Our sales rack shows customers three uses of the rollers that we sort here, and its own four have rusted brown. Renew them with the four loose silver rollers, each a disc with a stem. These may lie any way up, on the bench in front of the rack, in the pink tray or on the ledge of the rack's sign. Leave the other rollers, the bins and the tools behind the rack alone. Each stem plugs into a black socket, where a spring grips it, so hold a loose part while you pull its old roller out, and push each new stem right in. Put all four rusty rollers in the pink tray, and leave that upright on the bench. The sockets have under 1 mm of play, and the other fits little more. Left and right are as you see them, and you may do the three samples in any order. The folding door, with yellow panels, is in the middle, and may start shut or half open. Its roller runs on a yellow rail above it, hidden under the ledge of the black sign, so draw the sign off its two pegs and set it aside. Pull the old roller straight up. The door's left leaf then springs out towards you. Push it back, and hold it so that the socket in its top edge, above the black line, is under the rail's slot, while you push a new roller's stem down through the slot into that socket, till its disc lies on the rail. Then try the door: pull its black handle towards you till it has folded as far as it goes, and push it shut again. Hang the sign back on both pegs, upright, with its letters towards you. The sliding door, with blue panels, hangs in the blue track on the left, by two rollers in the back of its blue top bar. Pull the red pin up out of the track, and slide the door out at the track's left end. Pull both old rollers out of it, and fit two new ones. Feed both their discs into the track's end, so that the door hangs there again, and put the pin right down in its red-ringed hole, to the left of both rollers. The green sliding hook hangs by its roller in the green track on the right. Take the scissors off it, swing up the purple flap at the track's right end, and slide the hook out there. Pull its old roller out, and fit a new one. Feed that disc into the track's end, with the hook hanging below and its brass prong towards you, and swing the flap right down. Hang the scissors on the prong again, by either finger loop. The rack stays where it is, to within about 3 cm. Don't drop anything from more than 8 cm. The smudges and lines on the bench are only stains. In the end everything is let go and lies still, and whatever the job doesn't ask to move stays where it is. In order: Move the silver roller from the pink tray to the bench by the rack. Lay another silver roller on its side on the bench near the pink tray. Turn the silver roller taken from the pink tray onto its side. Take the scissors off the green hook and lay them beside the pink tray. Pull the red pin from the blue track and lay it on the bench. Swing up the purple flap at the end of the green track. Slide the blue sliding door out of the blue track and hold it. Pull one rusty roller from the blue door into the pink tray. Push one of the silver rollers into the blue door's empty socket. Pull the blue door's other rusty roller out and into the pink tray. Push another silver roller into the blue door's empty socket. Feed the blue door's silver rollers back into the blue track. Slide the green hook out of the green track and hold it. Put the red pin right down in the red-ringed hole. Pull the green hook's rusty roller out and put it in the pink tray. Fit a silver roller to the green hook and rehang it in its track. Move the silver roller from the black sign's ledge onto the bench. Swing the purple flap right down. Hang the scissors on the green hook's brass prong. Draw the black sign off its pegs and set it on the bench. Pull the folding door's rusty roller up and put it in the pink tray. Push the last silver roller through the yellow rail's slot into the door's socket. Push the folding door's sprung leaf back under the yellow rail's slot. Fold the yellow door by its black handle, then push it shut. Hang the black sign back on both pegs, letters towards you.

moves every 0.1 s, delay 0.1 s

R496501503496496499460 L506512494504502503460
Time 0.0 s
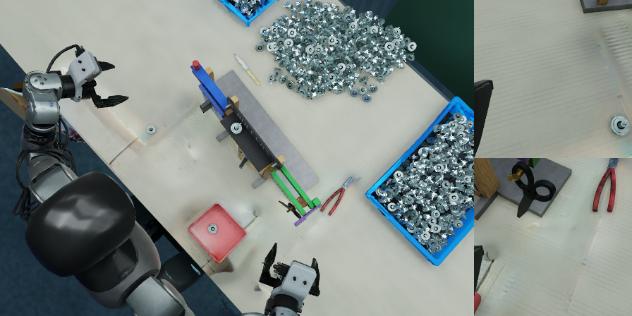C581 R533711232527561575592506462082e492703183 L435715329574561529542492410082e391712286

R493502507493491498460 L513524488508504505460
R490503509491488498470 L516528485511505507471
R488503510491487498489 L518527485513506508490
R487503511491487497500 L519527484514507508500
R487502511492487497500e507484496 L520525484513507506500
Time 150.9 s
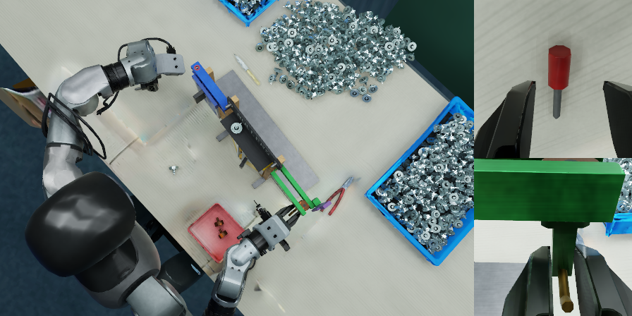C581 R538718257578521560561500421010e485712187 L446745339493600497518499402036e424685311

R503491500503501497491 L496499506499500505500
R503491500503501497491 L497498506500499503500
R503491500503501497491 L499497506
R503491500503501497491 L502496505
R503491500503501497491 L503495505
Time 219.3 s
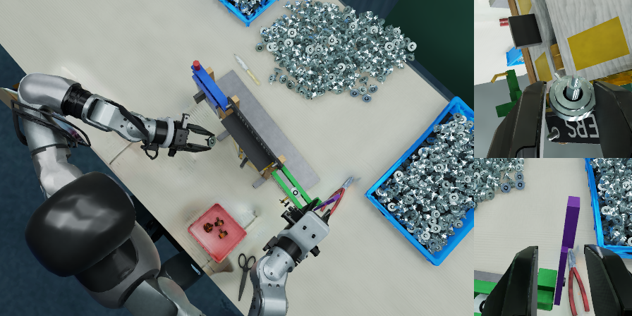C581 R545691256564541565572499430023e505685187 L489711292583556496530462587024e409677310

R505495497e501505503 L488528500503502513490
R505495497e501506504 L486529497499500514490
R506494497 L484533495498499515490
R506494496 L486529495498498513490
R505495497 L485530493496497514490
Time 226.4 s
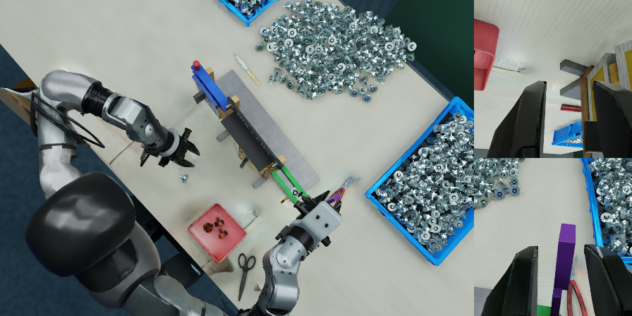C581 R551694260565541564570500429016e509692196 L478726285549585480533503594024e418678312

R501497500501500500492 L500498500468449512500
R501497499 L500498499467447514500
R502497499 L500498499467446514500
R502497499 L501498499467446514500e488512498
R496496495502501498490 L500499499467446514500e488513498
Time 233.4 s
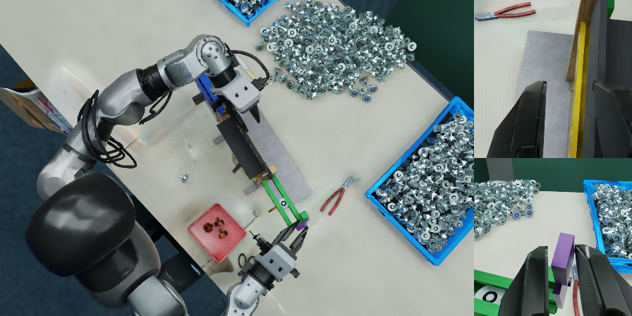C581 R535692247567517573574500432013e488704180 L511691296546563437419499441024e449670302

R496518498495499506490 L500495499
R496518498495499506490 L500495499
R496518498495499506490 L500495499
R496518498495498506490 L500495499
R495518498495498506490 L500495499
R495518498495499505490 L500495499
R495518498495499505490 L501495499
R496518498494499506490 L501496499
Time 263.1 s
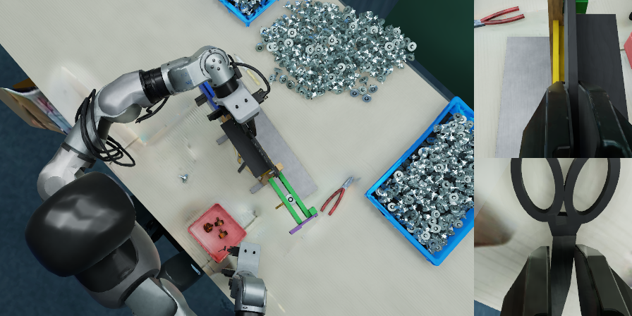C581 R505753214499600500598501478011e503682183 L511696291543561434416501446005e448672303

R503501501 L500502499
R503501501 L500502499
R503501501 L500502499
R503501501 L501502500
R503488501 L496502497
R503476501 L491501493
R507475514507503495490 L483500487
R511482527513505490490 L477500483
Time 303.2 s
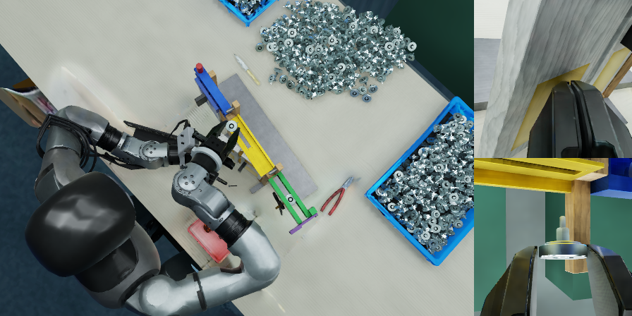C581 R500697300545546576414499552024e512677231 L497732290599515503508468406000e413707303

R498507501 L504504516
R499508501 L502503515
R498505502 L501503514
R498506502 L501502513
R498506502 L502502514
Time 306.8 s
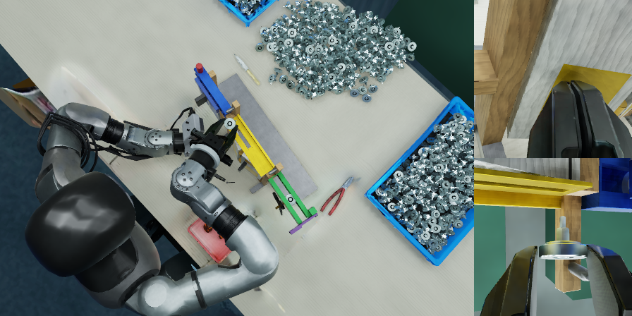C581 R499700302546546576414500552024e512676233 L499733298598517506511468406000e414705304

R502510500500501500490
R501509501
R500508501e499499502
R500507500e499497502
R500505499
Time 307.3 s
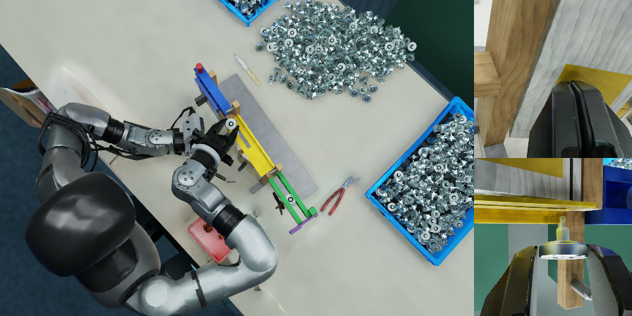C581 R500703302547545576415500553024e511677233 L499733298598517506511468406000e414705304

R500504499
R499503500
R499502500
R499502500
R499502500
R499502500
R499502500
R499502500
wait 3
R500502499500501499490
R500502499
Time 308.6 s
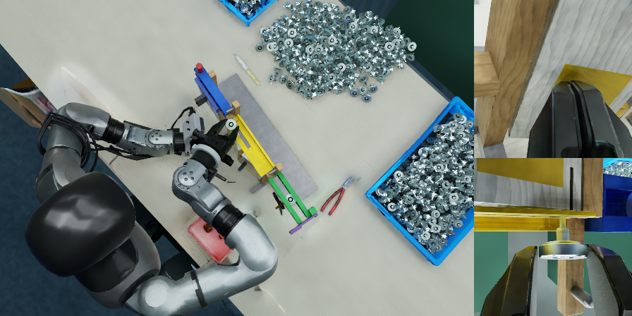C581 R500704302547546575415500553024e511677234 L500733298598517506511468406000e414705304

R501502499
R501503499
R501504500
R501504500
R501505500
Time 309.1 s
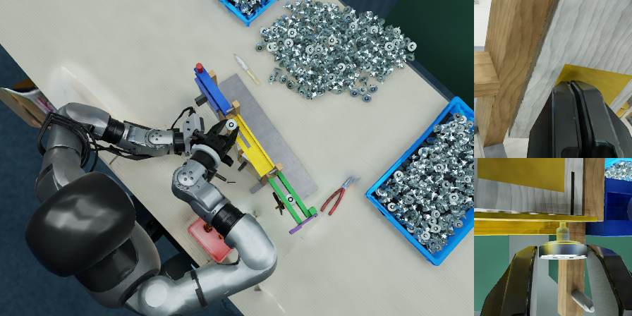C581 R500704302548545575415501553024e511677234 L500733298598517506511468406000e414705304

R501506500
R501506501496500502490e499493503
R501508501492500505490e498487504
R501508499492501505490
R501507498495501503490
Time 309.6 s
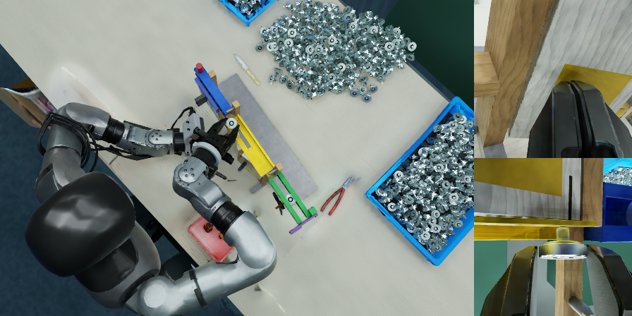C581 R500705303547549574415501553024e511675235 L500733298598517506511468406000e414705304

R500505498
R499503499
R499503498
R499503498
R500503499
R500503499
R500503499
R499503498
R499503498
R499503499
R500503499
R500503499
R499502499
R499502498
R499503498
R500503499
R500502499
R500502499
R500503498
R500503498
R500502499
R500502499
R500502499
R500504499493500504490
R501505500486500508490
R500508499485500509490
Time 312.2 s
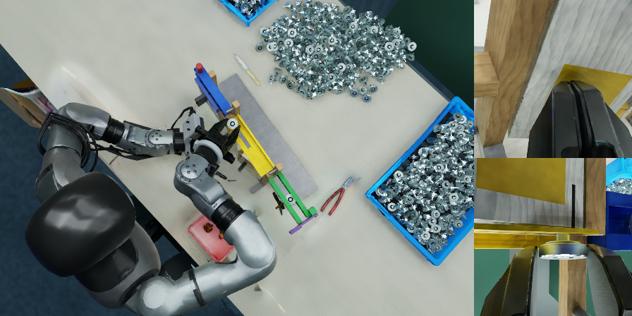C581 R501706303545557569415502553024e510672235 L500733298598517506511468406000e414705304

R501510498487500508490
R501512496492501505490
R500513495495501503490
R500512495497500502490
R500514494497500501490
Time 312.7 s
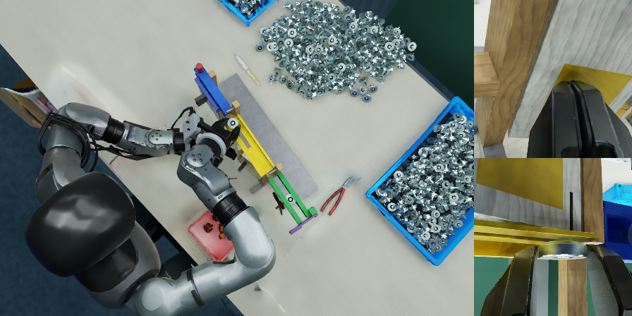C581 R501707303541565564416500554024e510670236 L500733298598517506511468406000e414705304

R500516493497500501490
R501518492496500501490
R500517493496500501490
R500517493495500501490
R500516493495500501490
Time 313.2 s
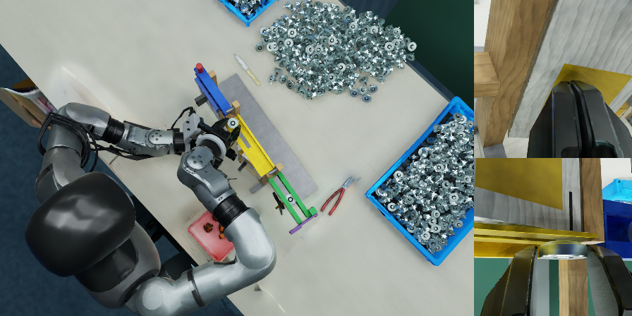C581 R501707303541563566416499554024e510670236 L500733298598517506511468406000e414705304

R500516493495500501490
R500516493495500501490
R500516493495500501490
R500516493495500501490
R500516493495500501490
R500513495496500501490
R500509496497500501490
R500505498498500500490
R500503499499500500490
R500504499499500500514
R500504499499500500510
R500504499499500500507
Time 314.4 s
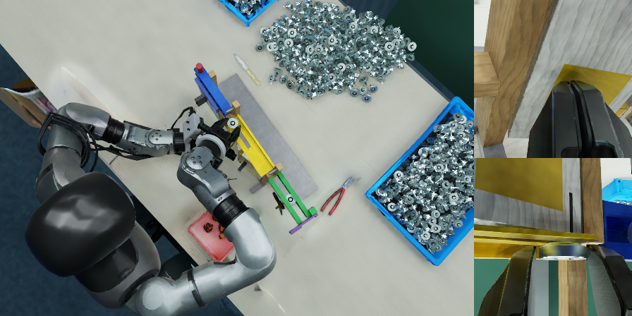C581 R500708303540563566415499553033e510670236 L500733298598517506511468406000e413705304

R502503498
R502503498
R502503498
R501498498 L485497499
R500494497 L471495498
R500494497 L476494496
R498491497 L476496495502505502530
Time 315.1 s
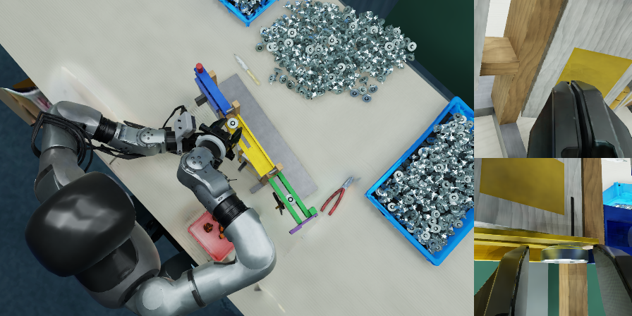C581 R501707302541565564415500553033e510670235 L493733298598518507512467406000e408701305

R497488496 L469499499505509505530
R496488496 L466502500506509507520
R495489493 L466503499506510507500
R494489491e500489495 L464505500507510508500
R495490492e500488495 L466506502506509508500
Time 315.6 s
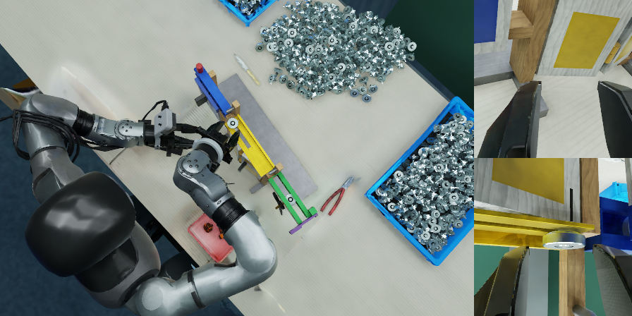C581 R499704300541564565415500553033e511668233 L478733301596528497504478403030e400691305

R495496491504495503493 L466507502506510508500
R494502490507490506493 L463508504508511510500
R494500494507491505500 L471508505507508508500
R491499495509488504500 L473509505507509509500
R491498493511486505500 L469510506507510511500
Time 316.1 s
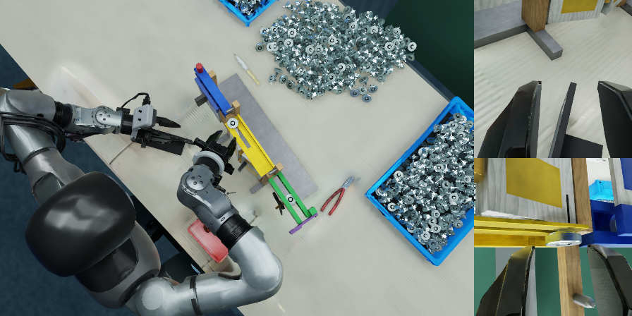C581 R497704296531563571411493545027e513668226 L467734302592538488493487401030e394682304

R493501488513484506500 L466511509509511513500
R490500488514483506500 L469511507508511513500
R493502486515483505500 L475510506507510511500
R495504483515483504500 L479508506506508510500
R501510477515486500500 L484506505505506508500
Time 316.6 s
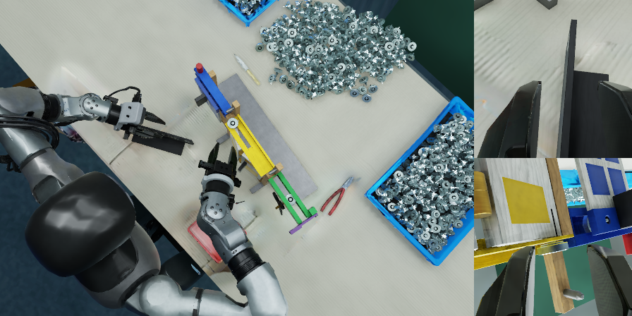C581 R496707289509551585405477523027e515671211 L456737305583552479478496403030e393676302

R504513474516489497500 L486505505505504507500
R503510479514492496500 L489504503503503505500
R500502490510503518500 L490504504503502505500
R498497498505514541500 L492504504502502504500
R500498499501521557500 L492503504502501504500
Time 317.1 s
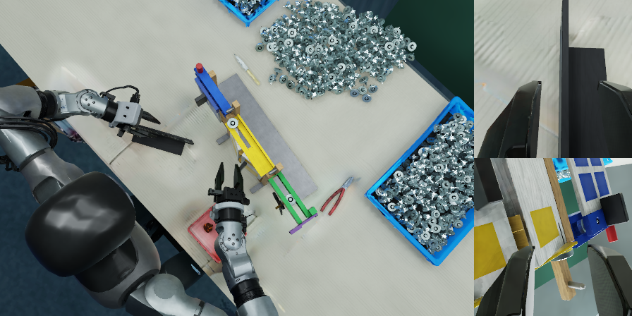C581 R498712281499535593411457515027e512676198 L452737306578558476471499404030e392674302

R499498500500522561500 L493503504502500503500
R500497500501522562500 L494503503501500503500
R500498500500522562500e497512493 L495503503
R500499499500522562500e496513492 L495503503
R499495501501522561500 L495502503
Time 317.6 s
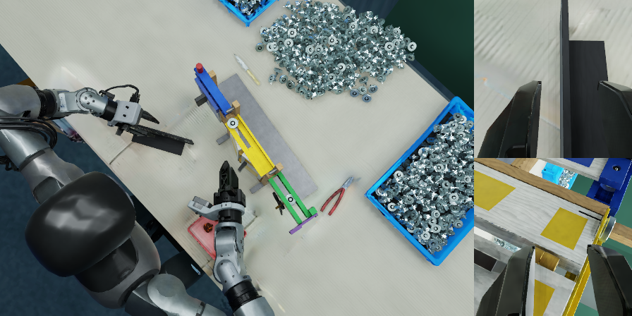C581 R498714280499535594491407535027e511680196 L452738306576560475470499405030e392674301

R498493502501521560500 L495502503
R498496500500521561500 L495502503
R497497500501521561500 L495502503
R499497500501522561500 L496502503
R499497500500521561500 L495502503
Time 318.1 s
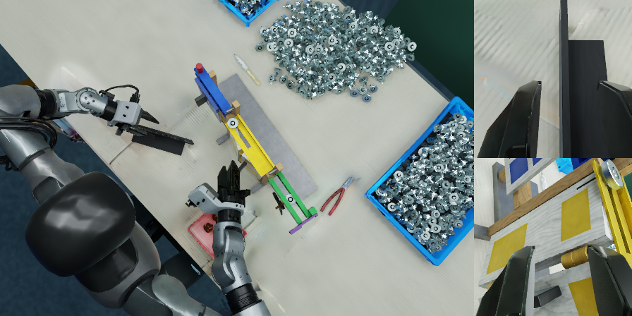C581 R498712280500533594571434523027e510684194 L452738306576560475470499405030e392674301

R500497500500521561500e493518494 L495502503
R500496501501521561500e492521494 L495503503
R501495501501522561500 L495503504
R508503493504519535500 L495503503
R511512485505515511500 L496502503
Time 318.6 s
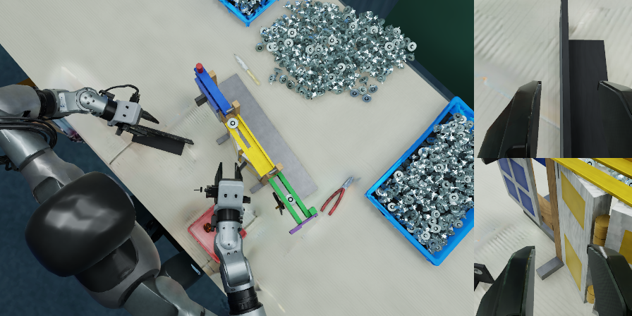C581 R498713280503533594597523489027e506692191 L452738306576560475470499405030e392674301

R510511486505510495500 L496502502
R507506491505511490500 L496502502
R504508493504513490500 L496503503
R500507494502510493500 L495503503
R498506495501511493500 L495503503
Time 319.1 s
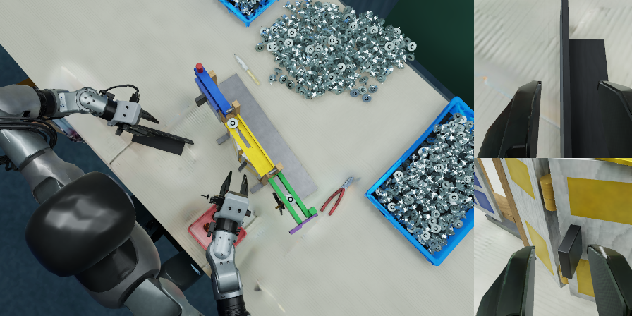C581 R503719275525526593594514470027e500699187 L452738306576560475470499405030e392674301

R498508496500514492500 L496502503
R496507496500510494500 L496502502
R495507496498510494500 L496502502
R494507497498511495500 L496502503
R492506499499511495500 L495503503
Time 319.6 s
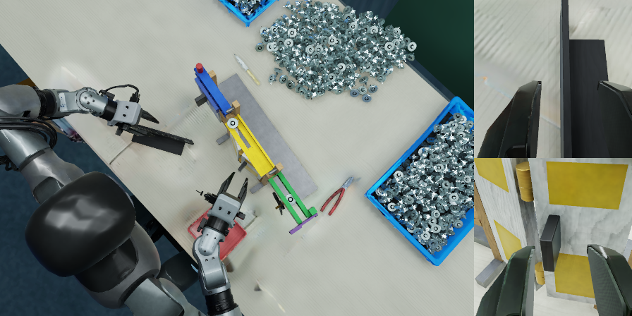C581 R504721275546523586587506452027e495707190 L452738306576560476470499405030e392674301

R493505499499510495500 L495503503
R493505499498510495500 L496502503
R493505499498511495500 L496502502
R493504499498508496500 L496502503
R494503499499503497500 L495503503
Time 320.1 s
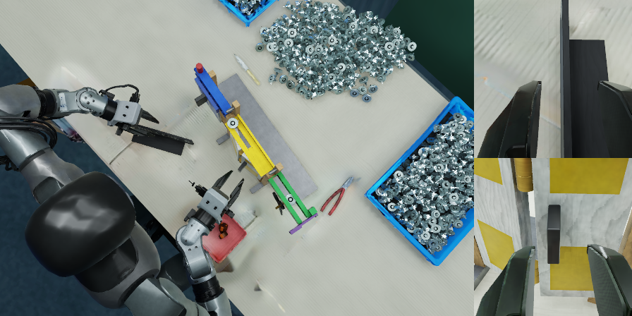C581 R503723275560521577579501438027e491714195 L452738306576560476470499405030e392674301

R495501498 L495503503
R495500499 L496502503
R495499499 L496502502
R495500499 L496502502
R495499499 L495503503
R495499499 L495503503
R495500499 L495503503
R495499499 L496502502
R495499499 L496502502
R495500499 L496502502
R494500499 L495503503
R495499499 L495503503
R495499499 L495503503
R494500499 L496502502
R494500499 L496502502
R494500499 L496502502
R494500499 L496502502
R494500500 L496502502
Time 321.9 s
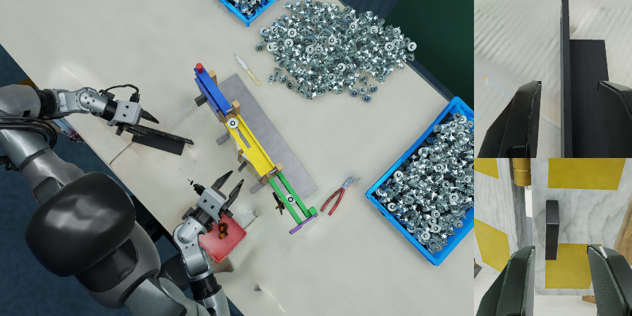C581 R503724275562520576577498437027e490715196 L452738306576560476470499405030e392674301

R496499500 L496502502
R497498500 L496502502
R498499500 L496502502
R498499500 L496502502
R498499500 L496502502
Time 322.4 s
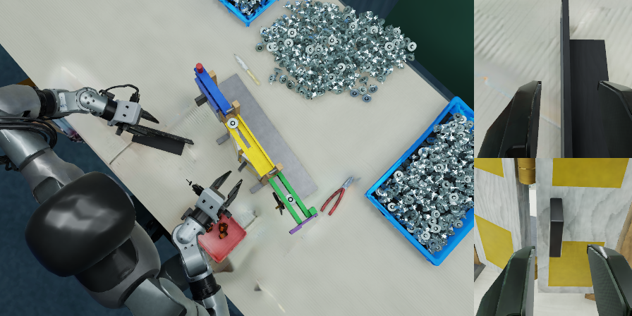C581 R502724275562520576578498437027e489715196 L452738306576560476470499405030e392674301

R498499499 L496502502
R498499500 L497502502
R498500500 L498502501
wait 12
R504501505 L500505500
R507503509500501501500 L501509500
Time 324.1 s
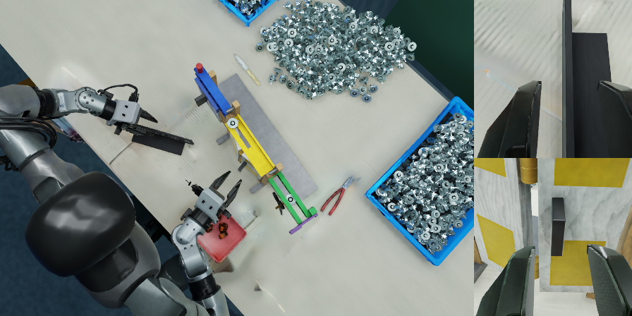C581 R501723275561520576578499438026e489715196 L451739307575561476470499404030e392674302

R509504510 L501510500
R509505508 L501509501
R507504507 L500508501
R506503506 L500507501
R506502506501501500500 L500506500
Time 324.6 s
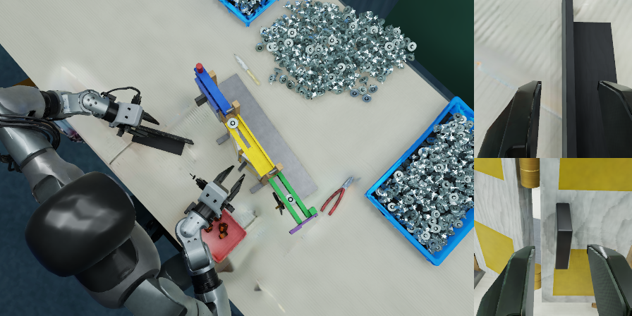C581 R504725278562521576578499437026e490716199 L451743306575561476470499404030e393677302

R506501506 L500506500
R507500506 L500506500
R506500505 L500505501
R505500503 L501503501
R503500502
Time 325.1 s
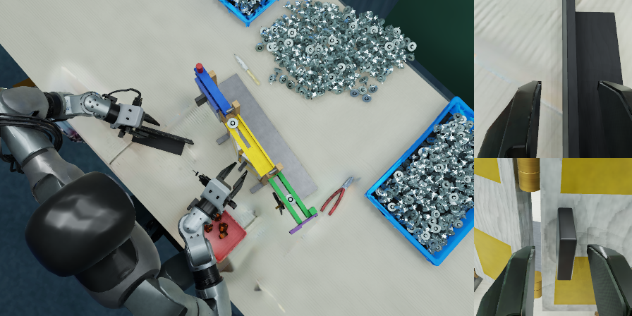C581 R505726280562520576577500437026e490716201 L451746307575561476471499404030e394680303

R503499501500501501480 L501499500501501499470
R503499501500501501480 L500499500501501499470
R503499501500501500491 L501499500500500499485
R502498502
R502498502
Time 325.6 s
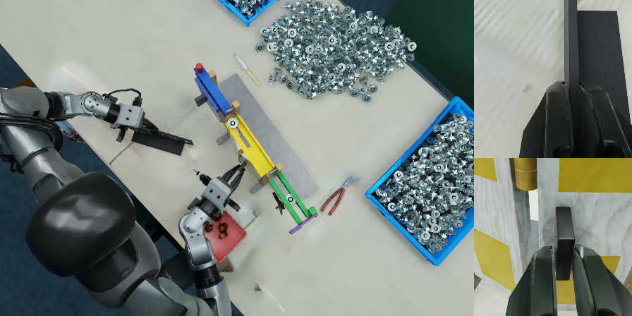C581 R505726280562521575577500436008e490716201 L451746307575561476470500405005e394680303

R502498502
R502498502
R502498502
R501498502
R502498502
R502499501
R502498502
R502498502
R502498502
R501498498501492500500
R500498495501484500500
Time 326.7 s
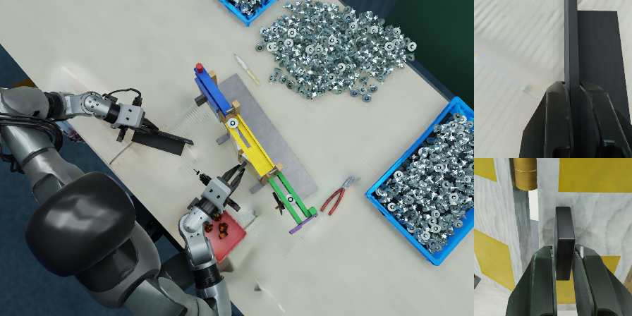C581 R505726280562521576578500437008e490715200 L451746307576561476470500405005e394680303

R499498492501479500500
R499498492501479501500
R500498492501479501500
R500498492501479502500
R502498491501478502500
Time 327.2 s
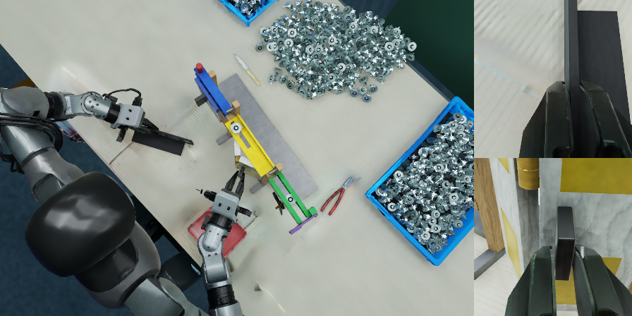C581 R505726276532521592595499467009e497705189 L451746307576561476470500405005e394680303

R502498491501478501500
R503498490502478501500e503484490
R505498489501478501500e502488493
R504498492501485501500
R506498493500493500500
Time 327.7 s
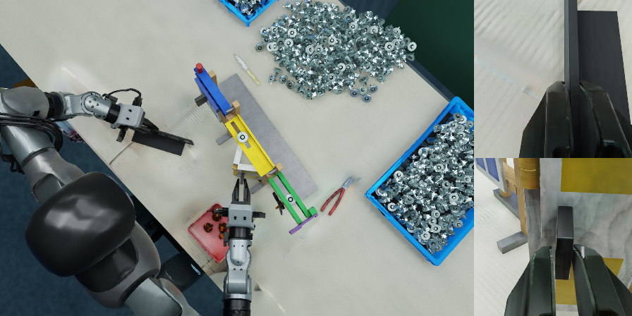C581 R505726273501521598600500499009e499698185 L451746307576561476470500405005e394680303

R508498494
R510499494
R511499494
R513499493
R514499493
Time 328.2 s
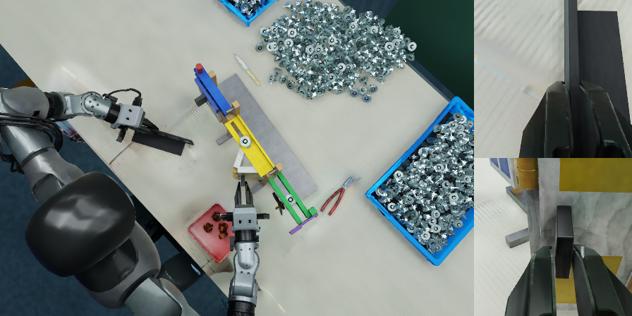C581 R506726271496520598600501504009e499697184 L451746307576561476470500405005e394680303

R514499494500503500500
R513499495500504500500
R512499496500504499500
R512499497500504499500
R512499497499504498500
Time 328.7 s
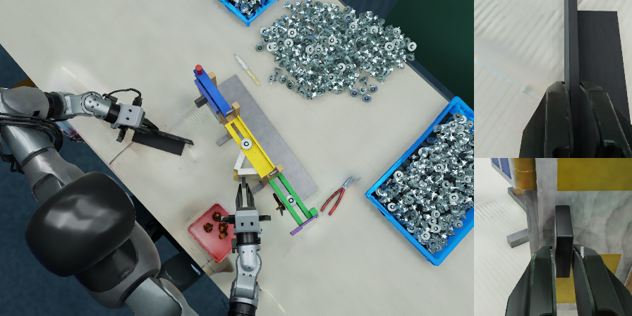C581 R506726270495520598600503504008e499696184 L451746307576561476470500405005e394680303

R512499497499504498500
R512499497500504499500
R512499497500504499500
R512499497500504499500
R505499502500505499500
R498499506500507499500
R497499509499514498500
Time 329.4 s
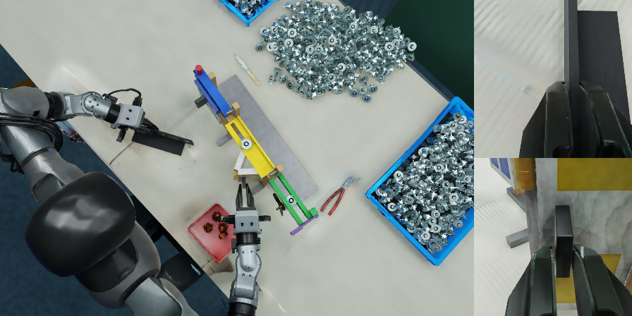C581 R506726271499520598600503501009e498697184 L451746307576561476470500405005e394680303

R498499510499519498500
R499499510499521499500
R500499510500521499500
R501499509500521499500
R502499508499520499500
